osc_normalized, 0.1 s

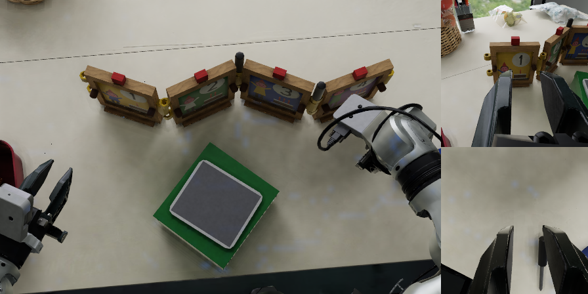R 307 -239 62, 6 2 -100, 69 -73 3, 25. L 280 217 200, 87 -44 -20, -45 -89 1, 25. Camera 85 14 946, 28 -2 -96, -6 -100 0

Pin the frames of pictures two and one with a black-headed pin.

[-0.020, -0.052, -0.038, -0.047, 0.075, 0.019, 0.37, 0.000, 0.000, 0.000, 0.000, 0.000, 0.000, 0.40]
